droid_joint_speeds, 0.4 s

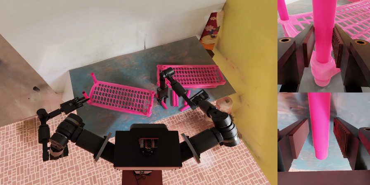R joints -46 84 79 -63 27 111 4, 436 -190 20, -21 -13 -97, 50 -86 0, 37. L joints 97 83 -131 -76 -103 71 95, 433 500 130, 62 -74 -27, -77 -64 0, 22. Camera -196 45 1408, 47 0 -88, 0 -100 0

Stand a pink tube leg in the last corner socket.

[0.00, 0.00, 0.00, 0.00, 0.00, 0.00, -0.01, 0.77, -0.04, 0.01, 0.00, 0.09, 0.01, 0.01, 0.07, 0.81]
